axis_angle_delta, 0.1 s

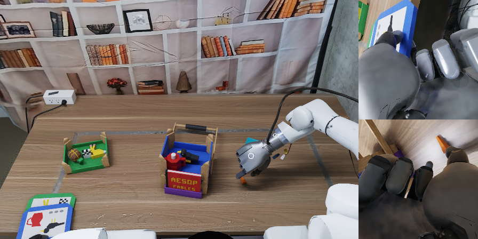R 480 -212 58, 34 2 -94, 7 -100 0, 32, tips -61 -143 232, -59 -185 231, -28 -136 138, -7 -141 132, 7 -152 120. L 287 474 14, 68 -73 -8, -10 1 -99, 8, tips -58 158 216, -59 175 217, -32 148 126, -15 158 120, 5 162 111. Camera -182 47 963, 73 -2 -68, -4 -100 -1

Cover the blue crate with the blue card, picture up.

right position: 0.0 0.0 0.0; gripper: 3.4; thumb: 0.0 0.0 0.0; index: 0.0 0.1 0.0; middle: 0.0 0.0 0.0
left rotation: -0.29 -0.09 0.95 0.1; gripper: 0.0; thumb: 0.0 0.0 0.0; index: 0.0 0.0 0.0; middle: 0.0 0.0 0.0; ring: 0.0 0.0 0.0
